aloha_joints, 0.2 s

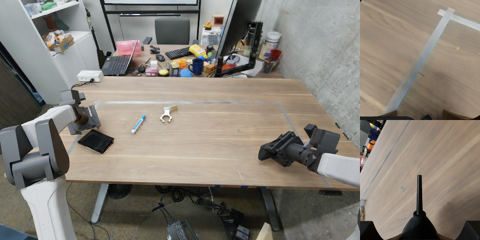R joints -25 103 52 7 -31 32, 411 -322 57, 78 21 -59, -36 -63 -69, 40. L joints 20 139 111 -24 -5 -6, 540 458 17, 55 30 -78, 47 -88 0, 74. Camera 27 13 633, 69 2 -72, 2 -100 0
[0.348, 2.423, 1.944, -0.424, -0.091, -0.112, 1.00, -0.436, 1.797, 0.902, 0.126, -0.542, 0.564, 0.54]

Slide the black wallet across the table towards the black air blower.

[0.349, 2.428, 1.958, -0.442, -0.088, -0.108, 1.00, -0.519, 1.681, 0.781, 0.356, -0.672, 0.379, 0.20]
